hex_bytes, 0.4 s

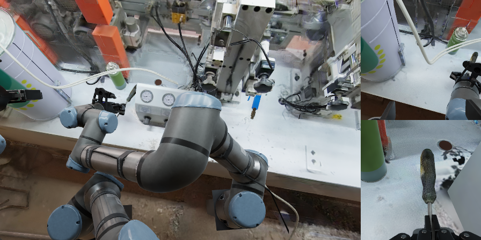R -279 923 438, 37 77 52, 90 -15 -42, 6. L -471 574 302, -1 88 48, 99 -4 9, 88. Camera 994, 0 93 37, 100 0 0

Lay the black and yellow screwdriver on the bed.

9ACA6626F9DC6E360BFF7800800800800800800000
